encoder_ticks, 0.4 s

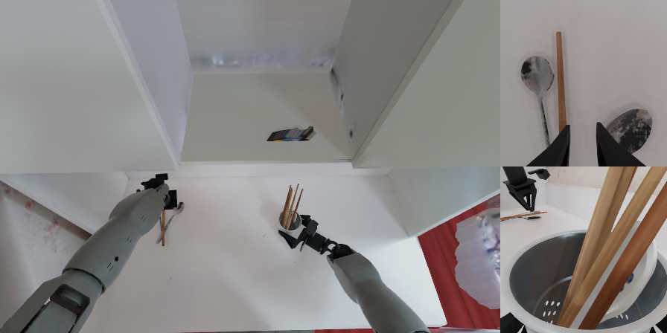R joints 0 -16 24 55 -15 36 41, 478 -74 54, 57 82 -9, 82 -57 -1, 76. L joints 16 34 -33 -63 68 48 -30, 563 393 37, 21 12 -97, 17 -98 -9, 22. Torso joints -76. Base. Camera 163 60 943, 54 0 -84, 0 -100 0
2051,1867,2318,2676,1876,2458,2510,76,2229,2434,1672,1332,2821,2598,1707,22,-76,0,0,2048

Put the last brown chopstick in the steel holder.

2051,1867,2318,2676,1876,2458,2510,63,2253,2450,1611,1354,2861,2566,1715,21,-76,0,0,2048
